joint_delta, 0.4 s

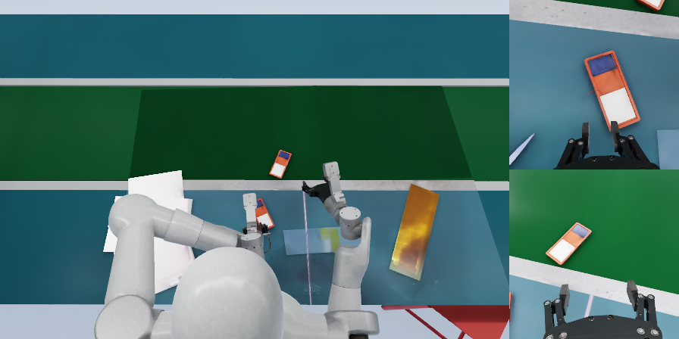R joints -4 8 8 -112 -11 52 36, 488 -229 145, 76 26 -60, 32 -95 -1, 71. L joints -69 11 115 -105 -128 -32 76, 344 -21 60, 51 -2 -86, 15 -98 11, 27. Camera 37 -26 1227, 42 1 -91, 3 -100 0

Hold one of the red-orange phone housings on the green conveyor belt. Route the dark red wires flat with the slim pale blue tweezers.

R430459456463481469464500 L438539650383610416468499
